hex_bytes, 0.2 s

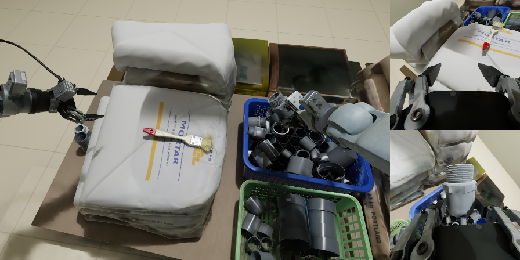R 313 643 489, -12 72 68, 70 -43 57, 61. L -308 588 470, 66 62 42, 40 18 -90, 86. Camera 1036, 0 84 54, 100 0 0

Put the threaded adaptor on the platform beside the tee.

9697286D187890673ECDEA1993081A7BB867923262
